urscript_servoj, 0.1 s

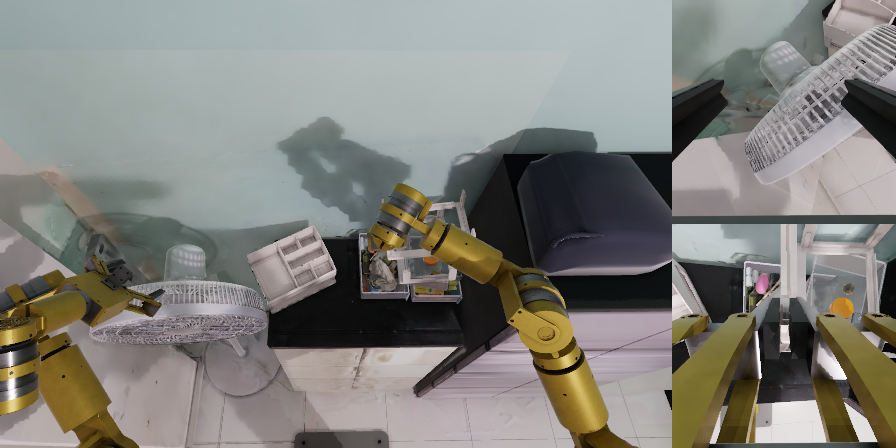R joints -142 -106 152 -35 115 97 54, 559 -101 288, 42 -14 -90, 2 -99 17, 6. L joints -34 46 -40 -115 -111 135 -52, 400 458 439, 54 -1 -84, -51 -80 -32, 91. Camera 57 56 1273, 50 -2 -87, -1 -100 1
servoj([-2.4734, -1.8560, 2.6531, -0.6128, 2.0078, 1.6900, 0.9504]) # right
rq_move(238) # right
servoj([-0.5976, 0.7985, -0.7016, -2.0026, -1.9323, 2.3585, -0.9152]) # left
rq_move(0) # left

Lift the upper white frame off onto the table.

servoj([-2.4736, -1.8560, 2.6531, -0.6115, 2.0078, 1.6900, 0.9505]) # right
rq_move(255) # right
